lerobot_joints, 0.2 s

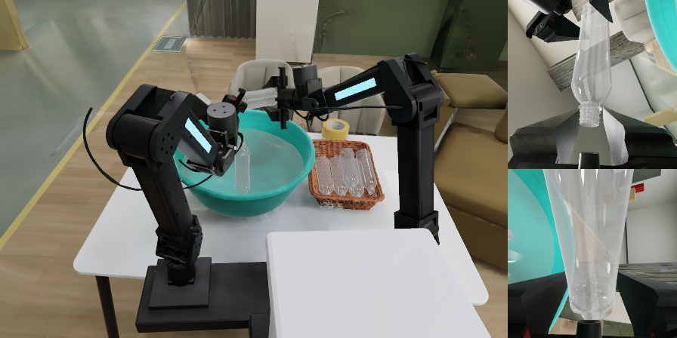R joints 28 111 73 18 -8 99, 492 40 361, 75 56 -34, 40 2 92, 52. L joints -25 79 24 61 -20 -61, 380 140 406, 99 -8 7, 10 46 -88, 26. Camera -466 128 847, 78 -5 -62, -5 -100 1
{"right_j1.pos": 28.3, "right_j2.pos": 110.5, "right_j3.pos": 73.2, "right_j4.pos": 17.5, "right_j5.pos": -7.6, "right_j6.pos": 98.8, "right_grip.pos": 61, "left_j1.pos": -24.9, "left_j2.pos": 79.1, "left_j3.pos": 24.0, "left_j4.pos": 60.6, "left_j5.pos": -20.5, "left_j6.pos": -60.6, "left_grip.pos": 30}

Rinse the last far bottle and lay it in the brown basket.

{"right_j1.pos": 28.3, "right_j2.pos": 110.9, "right_j3.pos": 73.2, "right_j4.pos": 17.6, "right_j5.pos": -7.6, "right_j6.pos": 99.0, "right_grip.pos": 14, "left_j1.pos": -24.9, "left_j2.pos": 79.1, "left_j3.pos": 24.0, "left_j4.pos": 60.6, "left_j5.pos": -20.5, "left_j6.pos": -60.6, "left_grip.pos": 0}
